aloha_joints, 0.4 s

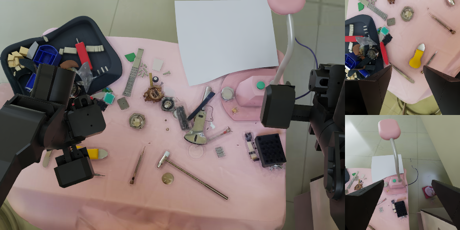R joints 0 71 74 -45 -1 0, 353 -227 275, 74 2 -67, 2 -100 -1, 86. L joints -8 81 59 -55 0 57, 278 191 107, 23 -4 -97, -88 -43 -19, 56. Camera 84 -25 917, 30 3 -95, 11 -99 0
[-0.137, 1.408, 1.027, -0.959, 0.002, 0.988, 0.66, 0.004, 1.234, 1.288, -0.788, -0.011, -0.007, 1.00]

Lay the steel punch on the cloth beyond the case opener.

[-0.187, 1.475, 0.928, -1.017, -0.004, 1.370, 0.66, 0.004, 1.234, 1.288, -0.788, -0.011, -0.007, 1.00]
